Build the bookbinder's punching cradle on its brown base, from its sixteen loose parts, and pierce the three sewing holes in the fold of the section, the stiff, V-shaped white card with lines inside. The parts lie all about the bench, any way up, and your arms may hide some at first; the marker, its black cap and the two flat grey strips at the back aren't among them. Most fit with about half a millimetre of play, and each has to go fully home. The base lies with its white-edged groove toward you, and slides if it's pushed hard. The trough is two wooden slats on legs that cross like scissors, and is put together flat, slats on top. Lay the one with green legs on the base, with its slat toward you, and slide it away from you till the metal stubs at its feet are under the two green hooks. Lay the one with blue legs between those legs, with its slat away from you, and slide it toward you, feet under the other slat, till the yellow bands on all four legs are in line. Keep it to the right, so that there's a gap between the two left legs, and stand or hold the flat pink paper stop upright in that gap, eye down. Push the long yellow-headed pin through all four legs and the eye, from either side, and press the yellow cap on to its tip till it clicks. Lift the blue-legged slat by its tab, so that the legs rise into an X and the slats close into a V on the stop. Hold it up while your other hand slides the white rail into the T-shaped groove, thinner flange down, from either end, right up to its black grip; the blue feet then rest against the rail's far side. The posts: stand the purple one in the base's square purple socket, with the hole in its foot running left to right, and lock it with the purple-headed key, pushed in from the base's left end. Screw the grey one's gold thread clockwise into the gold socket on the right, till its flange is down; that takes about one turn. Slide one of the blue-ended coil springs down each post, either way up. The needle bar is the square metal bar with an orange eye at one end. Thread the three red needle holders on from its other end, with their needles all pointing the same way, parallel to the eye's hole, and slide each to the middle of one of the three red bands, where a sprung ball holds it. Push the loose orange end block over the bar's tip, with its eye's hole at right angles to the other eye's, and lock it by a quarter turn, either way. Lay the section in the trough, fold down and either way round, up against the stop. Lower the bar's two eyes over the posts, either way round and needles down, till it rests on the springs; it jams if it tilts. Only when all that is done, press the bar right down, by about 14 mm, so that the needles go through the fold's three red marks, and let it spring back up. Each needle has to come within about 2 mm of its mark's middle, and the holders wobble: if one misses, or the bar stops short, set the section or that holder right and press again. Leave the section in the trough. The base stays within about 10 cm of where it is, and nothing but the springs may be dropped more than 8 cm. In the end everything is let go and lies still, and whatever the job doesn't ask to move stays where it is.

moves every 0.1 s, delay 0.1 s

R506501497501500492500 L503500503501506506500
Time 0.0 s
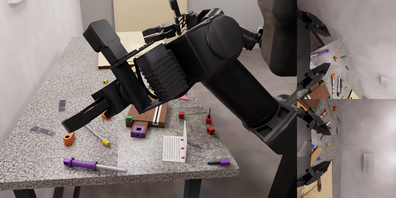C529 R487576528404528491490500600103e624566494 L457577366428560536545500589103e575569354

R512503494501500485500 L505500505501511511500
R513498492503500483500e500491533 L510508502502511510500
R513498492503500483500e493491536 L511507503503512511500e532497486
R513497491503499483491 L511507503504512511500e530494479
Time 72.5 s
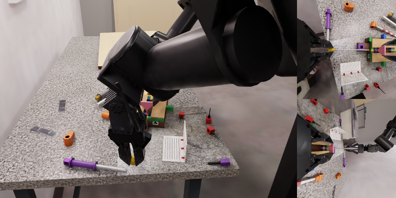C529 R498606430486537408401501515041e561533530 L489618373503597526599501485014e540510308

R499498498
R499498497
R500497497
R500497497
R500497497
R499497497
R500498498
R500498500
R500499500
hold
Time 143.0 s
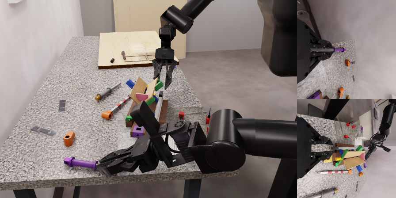C529 R513612473489570429401500515023e582516549 L466620373415549517519500598012e601563339

L504448489
L506444488497502502490
L508446490495505502490
L507459495491509502490
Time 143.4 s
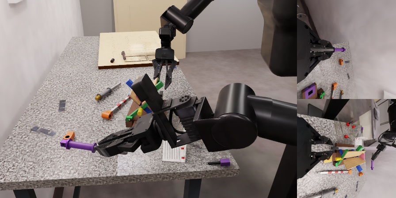C529 R513612473489570429401500515023e582516549 L468601370415549518521501598012e604559333

L504471497487512503490e497484474
L505480500486514503490e495483474
L504481501487514503490
L505484502487514502490
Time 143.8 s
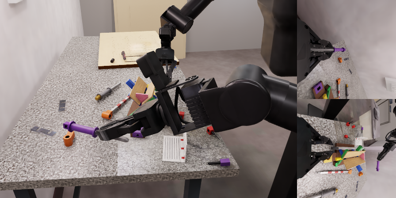C529 R513612473489570429401500515023e582516549 L470590369416550524537518591012e602552323

L505485502486513503490
L505486503486513503490
L505487505486514502490
L504488504486514503490
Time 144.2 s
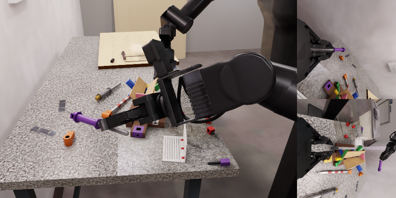C529 R513612473489570429401500515023e582516549 L472584370420552529552536578012e598543312

L504489504486514503490
L506491506486514502490
L505489507486514502490
L505490508487514502490
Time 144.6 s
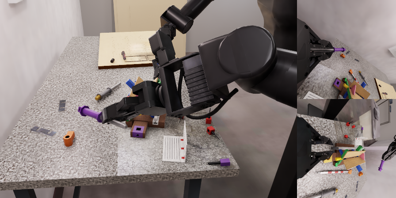C529 R513612473489570429401500515023e582516549 L473580371424556534563552558012e593533304

L505491507487514503490
L506493508486515502490
L506494508486514502490
L505493509487514503490e486481493
